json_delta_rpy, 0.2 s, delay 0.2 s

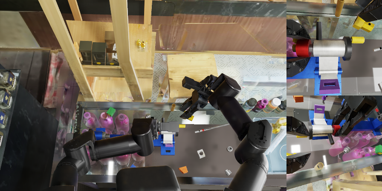R 479 -201 105, -28 47 -84, 93 -8 -36, 41. L 405 -71 44, 19 -20 -96, -98 -1 -19, 43. Camera 52 12 1342, 39 -1 -92, 2 -100 2

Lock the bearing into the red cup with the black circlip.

{"right": {"grip": 0.41}, "left": {"position": {"x": 0.0, "y": -2.2, "z": -0.1}, "grip": 0.00}}
